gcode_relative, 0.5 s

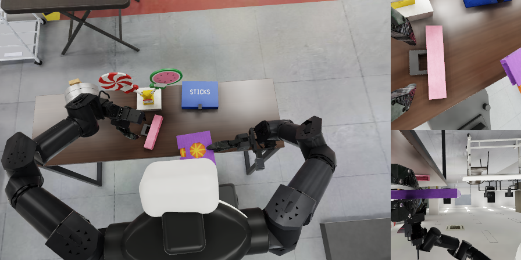R 315 -105 102, -8 100 0, 0 0 100, 15. L 441 171 69, -7 -39 -92, -91 41 -10, 68. Camera 38 -32 1269, 30 -2 -95, -11 -99 -1

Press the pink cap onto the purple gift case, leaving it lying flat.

T1 G91 G1 X0.0 Y0.0 Z0.0 A0.0 B0.0 C0.0 S0.0
T2 G91 G1 X10.1 Y9.4 Z-2.4 A4.8 B4.5 C2.4 S67.8
